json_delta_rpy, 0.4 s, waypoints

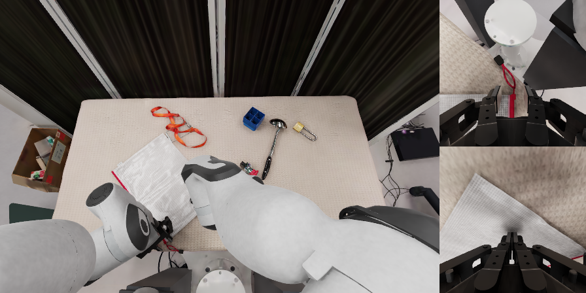R 345 116 28, 6 57 -82, -99 11 0, 1. L 203 209 30, -30 -28 -91, -69 72 0, 32. Camera 196 19 867, 39 1 -92, 2 -100 -1

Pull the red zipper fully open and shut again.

{"right": {"position": {"x": 0.1, "y": -2.1, "z": -16.9}, "rotation": {"roll": -0.9, "pitch": 0.2, "yaw": 0.1}, "grip": 0.00}, "left": {"position": {"x": -0.1, "y": -0.1, "z": 0.1}, "grip": 0.00}}
